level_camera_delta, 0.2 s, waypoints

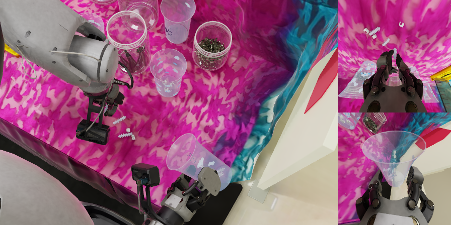R 73 831 147, 57 12 81, 55 -79 -27, 69. L -152 886 322, 0 100 0, -97 0 24, 6. Camera 946, 0 95 32, 100 0 0

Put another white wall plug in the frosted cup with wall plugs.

R500500500500500500460 L503492497498492500494
